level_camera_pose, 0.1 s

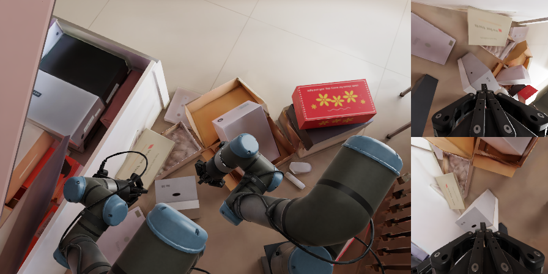R -15 1219 294, -43 90 -13, 76 27 -59, 0. L -224 1215 255, 48 86 18, 35 -38 86, 0. Camera 1579, 0 93 36, 100 0 0
R496805323457590487576527441000 L444804314548586518535462586000

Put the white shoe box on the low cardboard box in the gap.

R500811319459591488574525438000 L445811311551585513536465586000
